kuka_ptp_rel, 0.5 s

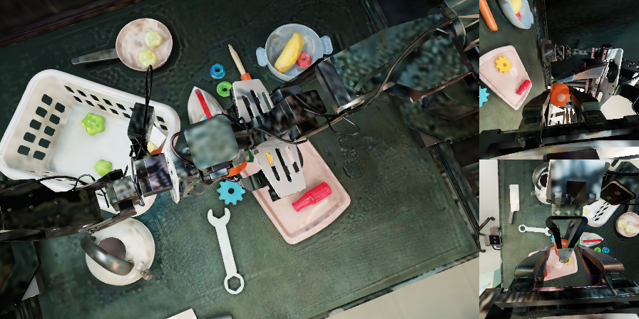R joints 4 -1 15 -3 45 4, -19 -22 207, 0 51 -86, 100 1 0, 55. L joints -5 3 42 -8 -32 -83, -21 -21 201, 1 -98 -19, 1 -19 98, 33. Camera -107 6 701, 17 -6 -98, -35 -94 0

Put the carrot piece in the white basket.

R: PTP_REL {A1 0.36, A2 -6.80, A3 3.48, A4 0.78, A5 3.43, A6 -1.94}
R: GRIP(55.6)
L: PTP_REL {A1 2.02, A2 -10.34, A3 7.16, A4 1.05, A5 8.47, A6 3.59}
L: GRIP(17.6)
